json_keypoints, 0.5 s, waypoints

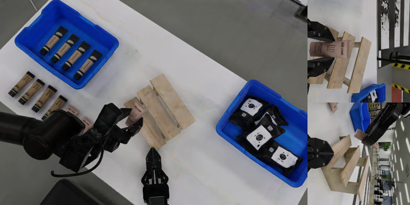R 416 -75 57, 76 63 -19, 64 -77 0, 0. L 463 30 133, 74 -8 -67, -9 -100 2, 37. Camera 309 -149 1027, 24 17 -96, 58 -81 0
{"right": {"points": [325.4, -150.4, 79.2, 409.7, -67.3, 56.9, 422.5, -82.7, 56.9]}, "left": {"points": [374.5, 40.4, 212.8, 460.7, 1.9, 133.3, 465.9, 58.9, 132.1]}}

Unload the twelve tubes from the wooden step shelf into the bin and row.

{"right": {"points": [323.4, -151.7, 73.4, 407.3, -69.0, 48.5, 420.0, -84.4, 48.4]}, "left": {"points": [335.6, 53.7, 189.7, 367.9, 26.5, 74.6, 369.1, 77.1, 74.1]}}
